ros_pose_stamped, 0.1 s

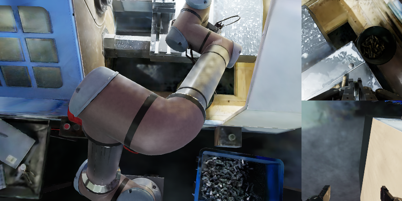R 376 -438 735, 48 0 -88, -2 100 -1, 87. L 621 207 361, 0 -8 -100, -84 55 -4, 9. Camera 146 307 1351, 22 6 -97, 7 -100 -5
right_pose: {position: {x: 0.3762, y: -0.4384, z: 0.7351}, orientation: {x: -0.011, y: 0.969, z: -0.002, w: 0.248}}
right_gripper: {position: 0.0872}
left_pose: {position: {x: 0.6214, y: 0.2073, z: 0.3607}, orientation: {x: 0.474, y: -0.880, z: 0.032, w: 0.019}}
left_gripper: {position: 0.0093}

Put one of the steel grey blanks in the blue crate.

left_pose: {position: {x: 0.6155, y: 0.2030, z: 0.3604}, orientation: {x: 0.471, y: -0.881, z: 0.031, w: 0.018}}
left_gripper: {position: 0.0003}
